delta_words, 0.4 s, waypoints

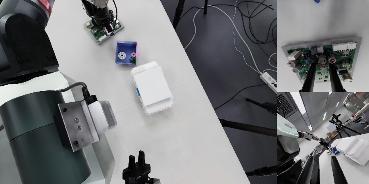R -7 657 -150, 1 -25 97, 68 71 18, 42. L -197 882 535, -1 100 0, -86 0 -51, 31. Camera 918, 0 99 15, 100 0 0

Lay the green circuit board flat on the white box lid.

R right 0 open 1 L near 1 tipaway 0 close 31
